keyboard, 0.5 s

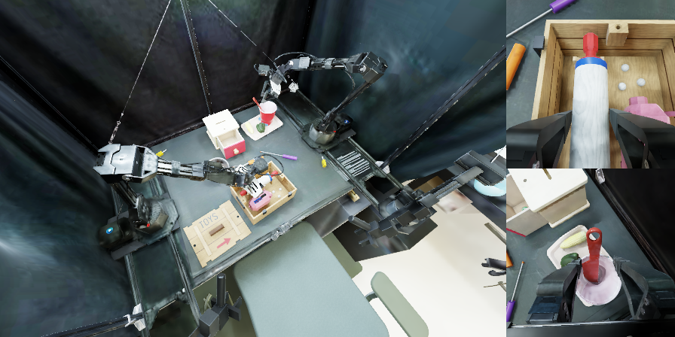R 48 664 847, -62 79 -2, 1 3 100, 45. L 18 763 390, 47 82 34, 58 0 -81, 39. Camera 837, 0 85 52, 100 0 0

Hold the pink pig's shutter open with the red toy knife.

R> a12 f18 s1 L> x39
